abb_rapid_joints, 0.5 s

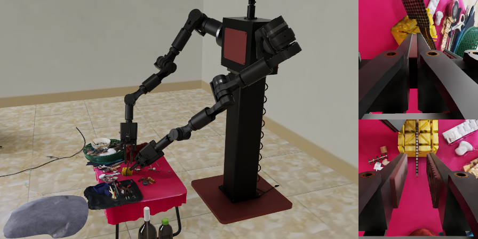R joints -53 89 106 -23 45 50 -88, 589 -111 49, 16 47 -87, 94 -33 0, 22. L joints 26 112 -146 7 78 4 -110, 582 -42 41, 50 -53 -69, 46 -51 73, 0. Camera 941 1677 956, -32 -88 -34, -94 34 0
T_ROB_R: MoveAbsJ [-52.5,89.0,106.3,-22.9,45.3,49.9,-87.7], vmax, fine, tool0;
T_ROB_R: g_MoveTo 22.0;
T_ROB_L: MoveAbsJ [25.9,112.1,-146.3,7.4,78.2,4.0,-110.3], vmax, fine, tool0;
T_ROB_L: g_MoveTo 0.0;

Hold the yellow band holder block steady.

T_ROB_R: MoveAbsJ [-55.4,88.7,104.5,-30.7,44.6,53.5,-83.3], vmax, fine, tool0;
T_ROB_R: g_MoveTo 23.8;
T_ROB_L: MoveAbsJ [25.4,109.4,-146.8,11.9,95.5,4.4,-127.2], vmax, fine, tool0;
